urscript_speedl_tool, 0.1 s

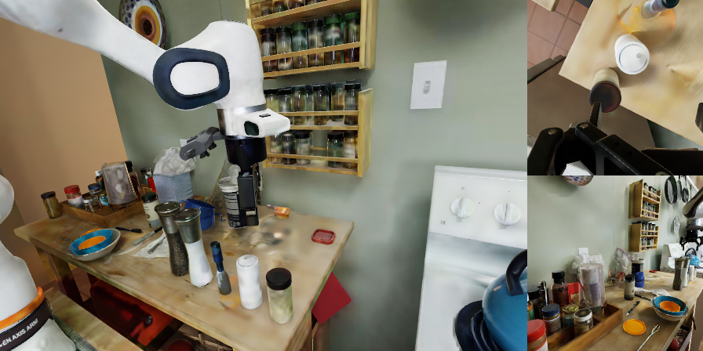R -41 250 501, 0 100 0, 5 0 100, 87. Camera 467, -3 32 95, 100 9 0

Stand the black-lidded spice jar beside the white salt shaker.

speedl(in_tool([0.000, 0.000, 0.000, 0.00, 0.00, 0.00]), a=5)
rq_move(1)
